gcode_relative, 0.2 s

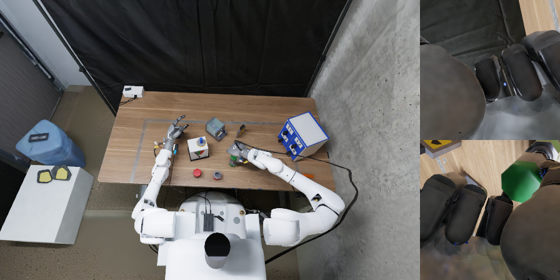R 452 -110 111, 18 -25 -95, -81 -59 0, 45, tips -61 -138 229, -59 -196 229, -27 -140 130, -8 -146 122, 9 -152 116. L 645 193 164, 37 -91 20, 85 25 -46, 96, tips -74 119 217, -79 234 214, -28 152 127, -8 157 118, 9 162 111. Camera -86 39 1314, 47 1 -88, 3 -100 1

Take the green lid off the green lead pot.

T1 G91 G1 X1.1 Y2.0 Z-0.1 A0.0 B0.0 C0.0 S0.0
T2 G91 G1 X0.0 Y0.0 Z0.0 A0.0 B0.0 C0.0 S96.0
